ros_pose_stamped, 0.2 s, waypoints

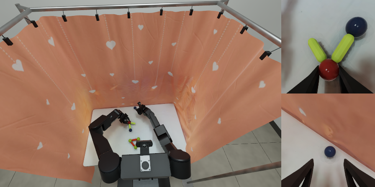R 618 41 83, 64 56 -53, 67 -74 1, 52. L 476 141 27, -22 -60 -77, -65 68 -34, 33. Camera -117 26 1252, 63 -2 -78, -3 -100 -1
right_pose: {position: {x: 0.6179, y: 0.0412, z: 0.0831}, orientation: {x: -0.815, y: -0.314, z: -0.456, w: 0.170}}
right_gripper: {position: 0.0523}
left_pose: {position: {x: 0.4757, y: 0.1412, z: 0.0265}, orientation: {x: 0.301, y: -0.892, z: 0.262, w: 0.212}}
left_gripper: {position: 0.0330}

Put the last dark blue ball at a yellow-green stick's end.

right_pose: {position: {x: 0.6254, y: 0.0460, z: 0.0728}, orientation: {x: -0.822, y: -0.299, z: -0.456, w: 0.165}}
right_gripper: {position: 0.0541}
left_pose: {position: {x: 0.4758, y: 0.1412, z: 0.0265}, orientation: {x: 0.301, y: -0.892, z: 0.262, w: 0.212}}
left_gripper: {position: 0.0261}
